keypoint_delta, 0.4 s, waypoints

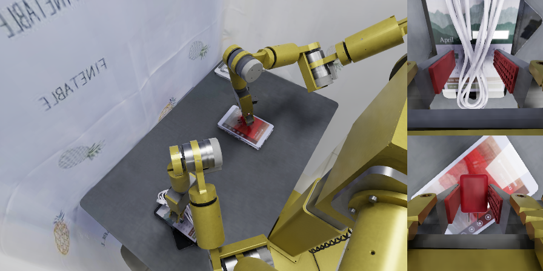R 173 810 607, 26 96 7, 28 0 -96, 35. L -60 819 242, 0 100 0, 58 0 82, 51. Camera 876, 0 84 54, 100 0 0

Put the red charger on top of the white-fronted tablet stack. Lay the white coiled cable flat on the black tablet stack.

R500504500501500495498500505 L502505498497500496504501506
